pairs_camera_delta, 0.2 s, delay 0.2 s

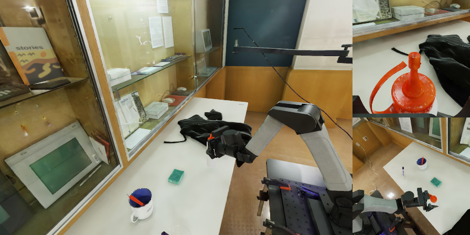R 188 182 920, -47 -6 88, 85 -30 44, 49. Camera 707, -7 -89 -46

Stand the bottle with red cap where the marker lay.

position x=-27 y=+8 z=-47 rotation rx=+0.9 ry=+1.4 rz=+2.1 grip=-11
